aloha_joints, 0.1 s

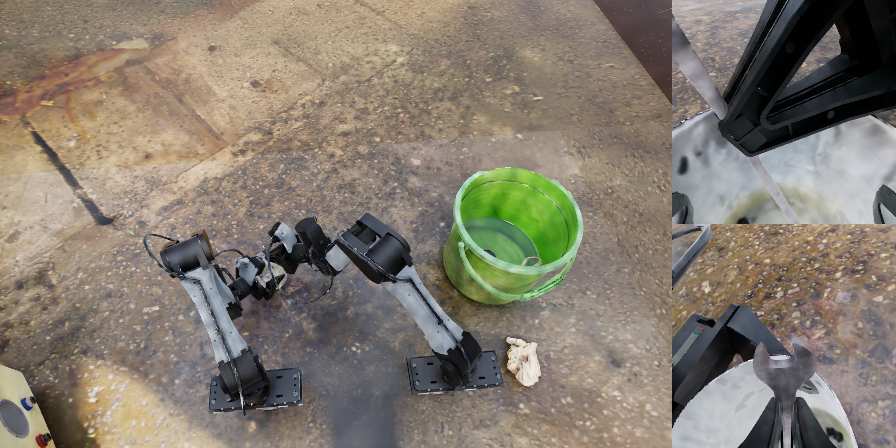R joints 41 148 77 40 -32 1, 370 210 123, 20 88 -43, 89 -35 -29, 8. L joints 23 152 39 71 64 38, 355 217 77, 65 -70 -30, -73 -69 2, 88. Camera -161 39 1161, 51 -2 -86, -8 -100 -2
[0.401, 2.654, 0.682, 1.235, 1.113, 0.671, 0.89, 0.718, 2.580, 1.346, 0.698, -0.564, 0.026, 0.08]

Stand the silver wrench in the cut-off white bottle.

[0.401, 2.654, 0.682, 1.235, 1.113, 0.671, 0.82, 0.716, 2.578, 1.347, 0.712, -0.572, 0.020, 0.00]
